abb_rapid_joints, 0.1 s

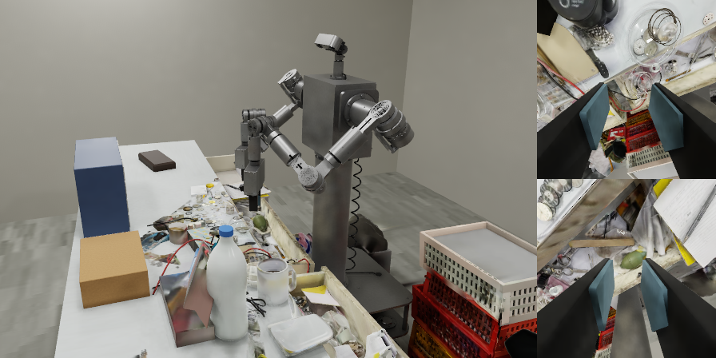R joints 142 -86 30 105 55 -120 -60, 312 -226 63, 0 0 -100, -62 -78 0, 25. L joints -137 -94 141 -93 -39 122 -35, 422 222 125, 0 0 -100, -50 -86 0, 39. Camera 905 1675 780, -32 -88 -34, -94 34 0
T_ROB_R: MoveAbsJ [142.3,-85.9,29.5,105.1,55.1,-120.1,-60.5], vmax, fine, tool0;
T_ROB_R: g_MoveTo 24.5;
T_ROB_L: MoveAbsJ [-136.8,-93.7,140.9,-93.3,-39.3,122.2,-35.2], vmax, fine, tool0;
T_ROB_L: g_MoveTo 39.4;

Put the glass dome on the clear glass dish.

T_ROB_R: MoveAbsJ [142.1,-86.1,29.4,105.2,55.0,-119.9,-60.5], vmax, fine, tool0;
T_ROB_R: g_MoveTo 24.0;
T_ROB_L: MoveAbsJ [-135.2,-90.3,139.2,-99.4,-41.0,125.3,-36.1], vmax, fine, tool0;
T_ROB_L: g_MoveTo 40.2;
